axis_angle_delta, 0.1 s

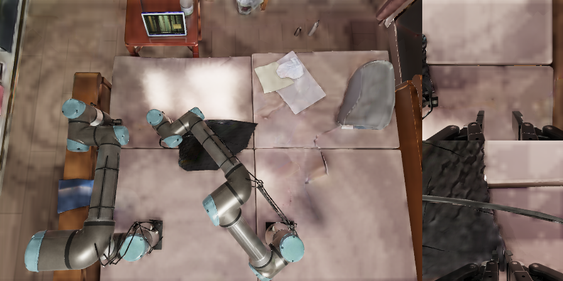R 594 222 18, 0 -16 -99, -1 99 -16, 10. L 571 476 223, 0 -16 -99, 0 99 -16, 40. Camera 309 24 1387, 16 -1 -99, 0 -100 1

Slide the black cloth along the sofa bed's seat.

right position: -0.1 0.5 -0.2; rotation: -1.00 -0.05 -0.01 0.7; gripper: 0.0
left position: 0.0 0.0 0.0; gripper: 4.0
